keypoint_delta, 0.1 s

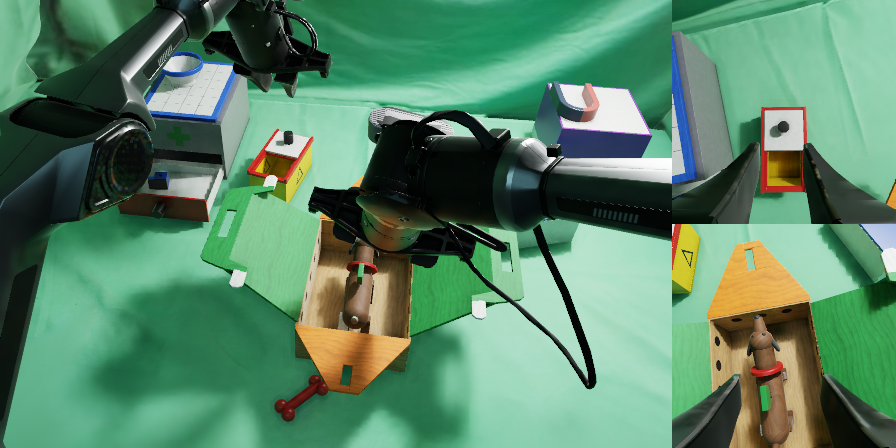R 70 444 447, 5 84 54, 95 13 -28, 53. L -61 406 694, 15 88 46, 95 0 -32, 30. Camera 575, 2 69 72, 100 -4 0

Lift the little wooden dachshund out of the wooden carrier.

R471508457497501500511487517 L500500500504500499495500502
